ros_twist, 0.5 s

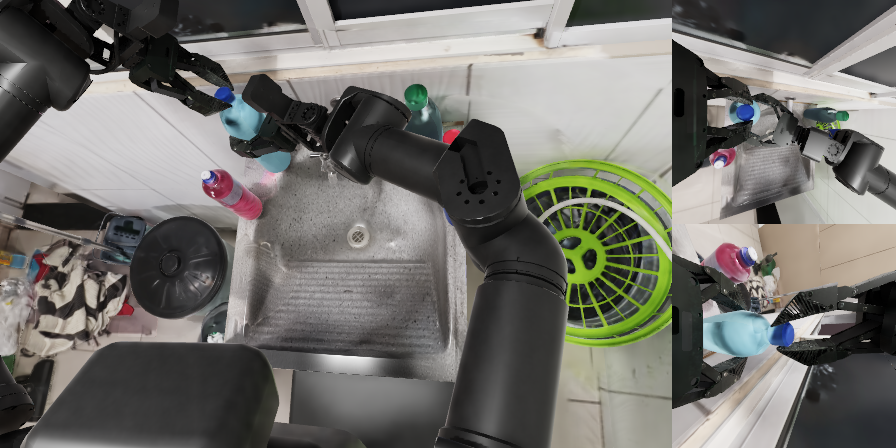R 572 196 187, 34 85 -41, 93 -37 1, 78. L 567 176 281, 2 -47 -88, -100 -4 0, 31. Camera 150 -200 948, 26 23 -94, 6 -97 -22

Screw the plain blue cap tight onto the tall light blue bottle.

right_twist: {linear: {x: -0.001, y: 0.000, z: 0.001}, angular: {x: 0.00, y: 0.00, z: 0.00}}
right_gripper: {position: 0.064}
left_twist: {linear: {x: 0.001, y: -0.001, z: 0.001}, angular: {x: -0.01, y: 0.01, z: -0.52}}
left_gripper: {position: 0.020}
